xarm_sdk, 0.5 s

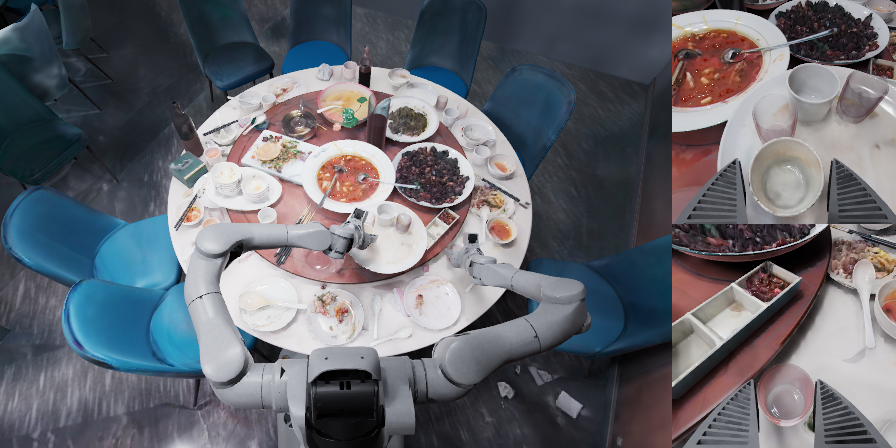R 566 -456 62, 61 -6 -79, -10 -100 0, 58. L 582 -96 197, 55 -28 -78, -46 -89 0, 88. Camera -164 17 1430, 54 -1 -84, -3 -100 0
right.set_servo_cartesian([566.5, -456.5, 62.4, -179.9, -37.7, -5.7])
right.set_gripper_position(414)
left.set_servo_cartesian([581.8, -95.7, 196.9, 179.7, -38.3, -26.9])
left.set_gripper_position(621)

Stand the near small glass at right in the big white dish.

right.set_servo_cartesian([564.0, -453.8, 131.0, -179.8, -37.6, -4.2])
right.set_gripper_position(374)
left.set_servo_cartesian([581.3, -80.7, 261.8, 179.8, -38.6, -24.9])
left.set_gripper_position(618)
